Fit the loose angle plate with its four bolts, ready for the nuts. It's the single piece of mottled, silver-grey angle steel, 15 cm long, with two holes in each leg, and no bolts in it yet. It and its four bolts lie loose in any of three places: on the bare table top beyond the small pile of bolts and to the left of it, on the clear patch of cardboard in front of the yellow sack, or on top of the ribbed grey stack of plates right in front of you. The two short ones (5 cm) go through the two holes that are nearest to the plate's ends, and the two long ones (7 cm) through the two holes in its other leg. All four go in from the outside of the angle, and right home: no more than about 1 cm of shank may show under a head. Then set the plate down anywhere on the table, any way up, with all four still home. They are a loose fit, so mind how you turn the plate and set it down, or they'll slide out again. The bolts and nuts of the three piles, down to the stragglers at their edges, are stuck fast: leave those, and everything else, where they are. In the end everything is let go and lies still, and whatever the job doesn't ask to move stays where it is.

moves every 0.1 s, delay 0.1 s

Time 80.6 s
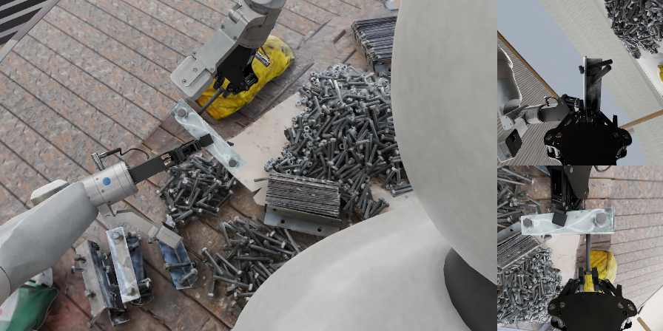C556 R483633378470594515426467558014e577550349 L481641359587492549474576559002e413603261

R491504491
R493504492
R492504492e496508504
R491505491e496509504
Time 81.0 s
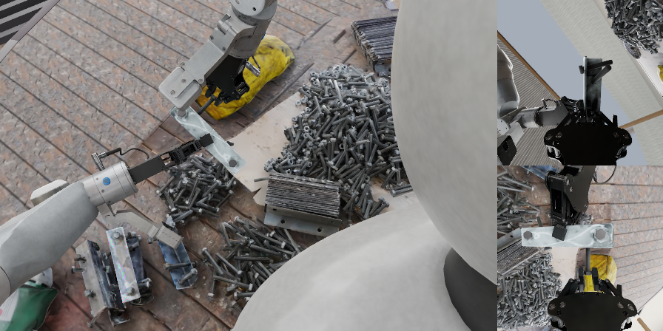C556 R480634375470594515426467558014e574551348 L481641359587492549474576559002e413603261

R494504494
R496502496
R495502496
R495503495
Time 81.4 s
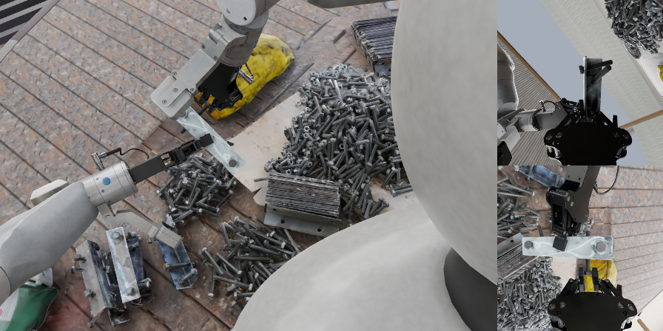C556 R477636372470594515426467558014e572554349 L481641359587492549474576559002e413603261

R495503495e498507504
R495502495e499508504
R496503495
R498501498
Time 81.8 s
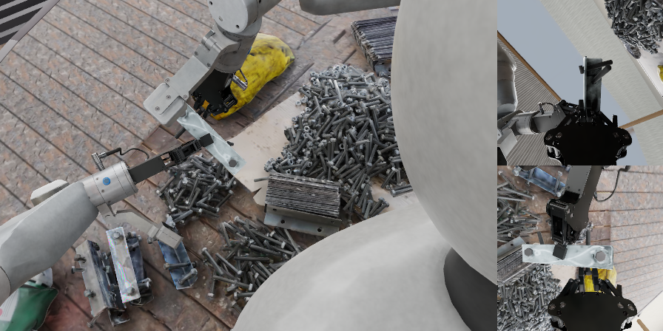C556 R475637370470594515426467558014e571555350 L481641359587492549474576559002e413603261

hold
hold
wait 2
R500500501501500500514
R500500501501500500512
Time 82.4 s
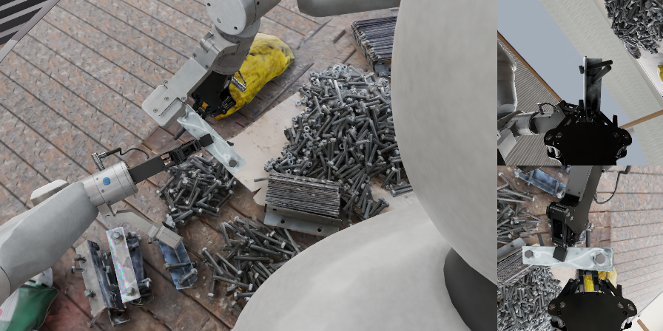C556 R474637370470594515426467558014e571556350 L481641359587492549474576559002e413603261

R500500500500500500510
hold
hold
hold
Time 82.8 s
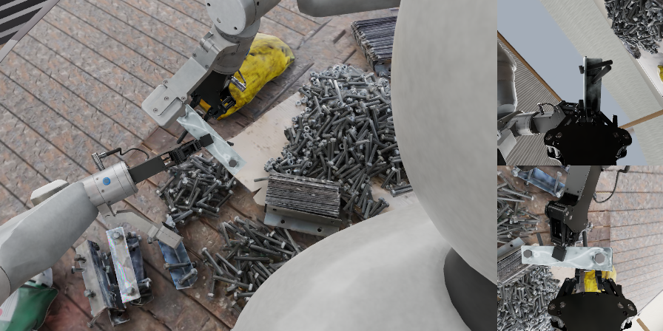C556 R474637370470594516426467558025e571556350 L481641359587492549474576559002e413603261

hold
R504496501
R507491502
R510485505 L492508502494495498497
R511482505 L485517504487490496497
R511476505 L477525503485489496497
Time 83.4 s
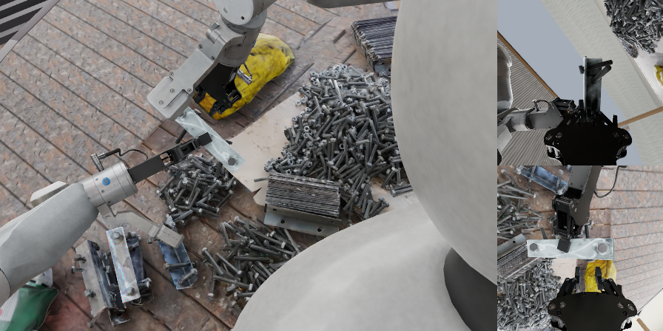C556 R477633371470594515426467558025e573554350 L479642360584493553473580554002e413603260

R510473505e515494500 L474527503486490496497
R507477504e512496500 L477522503490492498497
R503489502 L476522503490492498497
R501496502 L472523505488491496497
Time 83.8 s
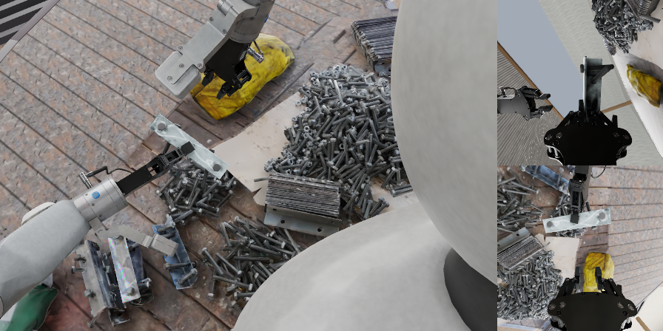C556 R481625372470594515425467558025e578552349 L471650362578498563472588538002e413603257

L475521503490492497497
L475520503490492498497
L471522504488491497497
L474519503490492498497
